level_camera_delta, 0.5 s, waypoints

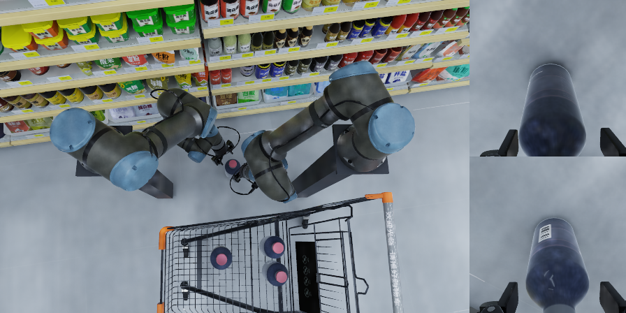R 47 1789 345, -24 95 21, -66 0 -75, 78. L -28 1805 416, 25 94 -22, 66 0 75, 79. Camera 474, 1 97 23, 100 -1 0

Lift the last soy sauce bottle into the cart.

R493571508500500500499 L502555494501501501499
